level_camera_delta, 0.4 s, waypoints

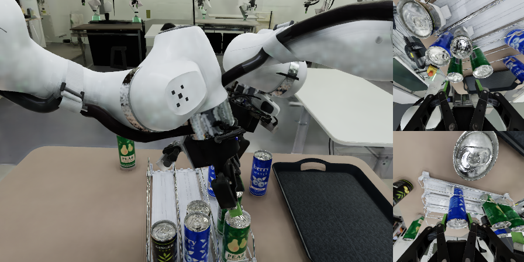R 64 420 623, -34 93 -16, 42 0 -91, 53. L 93 387 429, 37 93 -8, 20 0 98, 68. Camera 554, 1 47 88, 100 -2 0

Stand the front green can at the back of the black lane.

R500500500500500500459 L503503476500500500499
